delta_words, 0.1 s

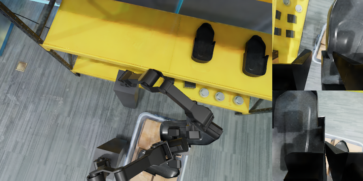R 234 862 -105, 63 78 -3, -4 -1 -100, 1. L 286 837 33, 15 99 2, 1 2 -100, 47. Camera 1003, 0 97 23, 100 0 0

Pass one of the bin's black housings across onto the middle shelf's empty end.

R right 0 close 1 L right 1 down 5 near 2 tipaway 0 open 1
